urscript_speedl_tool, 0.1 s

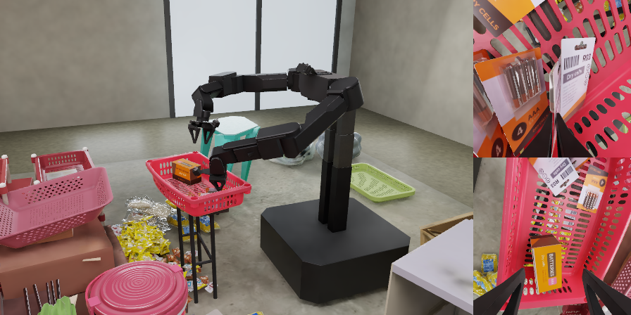R -165 595 1845, -12 96 -25, -70 -26 -66, 64. L -74 741 1644, 2 96 29, 9 -29 95, 4. Camera 797, 0 34 94, 100 0 0

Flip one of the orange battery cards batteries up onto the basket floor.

speedl(in_tool([0.000, 0.000, 0.000, 0.00, 0.00, 0.00]), a=5) # right
rq_move(92) # right
speedl(in_tool([0.010, 0.063, -0.067, -0.01, -0.03, -0.01]), a=5) # left
rq_move(255) # left
